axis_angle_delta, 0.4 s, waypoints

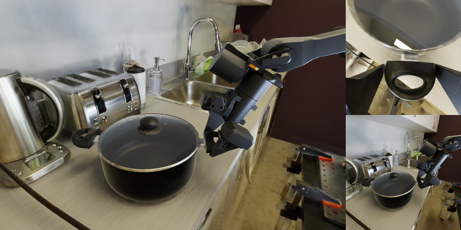R 425 227 101, 38 29 -88, 58 -82 -1, 86. Camera 281 609 376, 50 -74 -45, -83 -56 1

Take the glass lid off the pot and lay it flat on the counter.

position: 0.3 0.1 5.8; rotation: 0.49 -0.84 -0.24 8.3; gripper: 8.6
